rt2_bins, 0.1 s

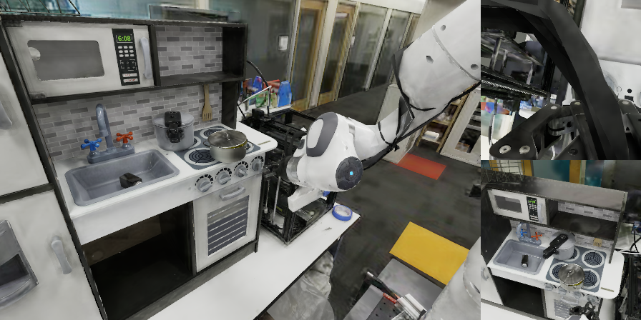R 564 -28 482, 85 -26 -46, 19 96 -19, 25. Camera 91 531 904, 65 -59 -48, -65 -76 5

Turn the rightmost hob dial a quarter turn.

0 130 128 126 128 128 130 182
